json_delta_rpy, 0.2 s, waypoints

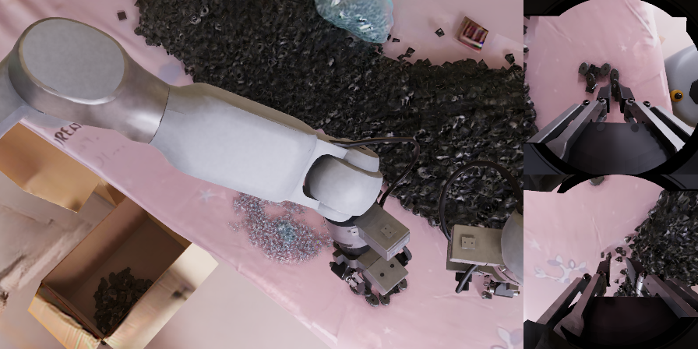R 591 -311 80, 24 -3 -97, 88 43 21, 29. L 473 -168 19, -8 -33 -94, -97 25 0, 15. Camera 189 -161 953, 35 24 -91, 57 -82 0

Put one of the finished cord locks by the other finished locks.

{"right": {"position": {"x": 0.0, "y": 0.0, "z": -0.2}, "rotation": {"roll": 0.0, "pitch": 0.0, "yaw": 0.1}}, "left": {"position": {"x": 0.8, "y": 0.0, "z": 12.3}, "rotation": {"roll": 0.2, "pitch": -0.2, "yaw": 0.2}, "grip": 0.00}}
